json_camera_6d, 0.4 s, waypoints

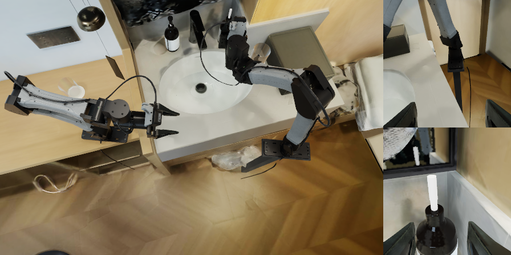R 160 -406 895, 4 -93 37, 100 4 1, 49. L -55 -15 746, 98 7 17, -3 97 -22, 60. Camera 980, 2 -30 -95
{"right": {"position": [0.160, -0.406, 0.895], "rotation": [0.026, -0.370, -0.929, 0.999, 0.044, 0.011], "gripper": 0.049}, "left": {"position": [-0.055, -0.015, 0.746], "rotation": [0.185, -0.215, -0.959, -0.034, 0.974, -0.225], "gripper": 0.060}}

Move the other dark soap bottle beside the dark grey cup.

{"right": {"position": [0.151, -0.436, 0.912], "rotation": [0.018, -0.338, -0.941, 1.000, 0.027, 0.009], "gripper": 0.050}, "left": {"position": [-0.055, -0.015, 0.746], "rotation": [0.179, -0.217, -0.960, -0.033, 0.973, -0.227], "gripper": 0.060}}
